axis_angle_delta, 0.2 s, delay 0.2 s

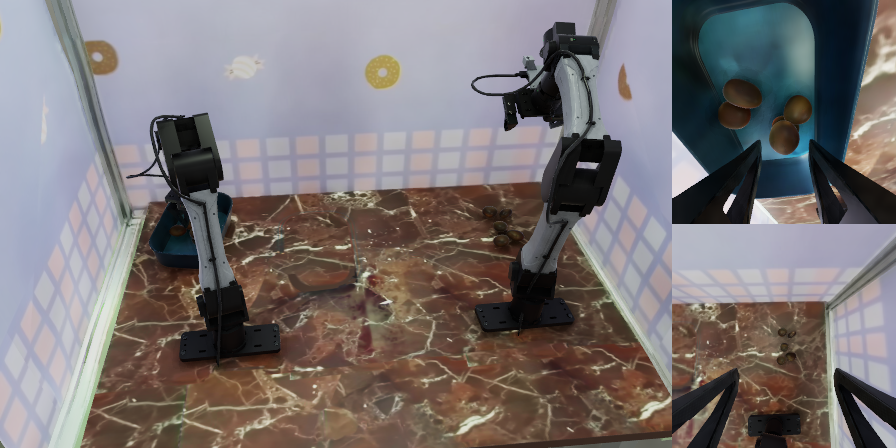R 274 -363 320, 49 -3 -87, -4 -100 1, 98. L 332 392 67, -2 -1 -100, -34 -94 1, 51. Camera -772 191 944, 77 -10 -63, -12 -99 0

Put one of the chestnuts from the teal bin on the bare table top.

right position: 0.0 0.0 0.0
left position: -0.2 0.1 -1.2; rotation: -0.12 0.78 0.62 0.5; gripper: 5.1
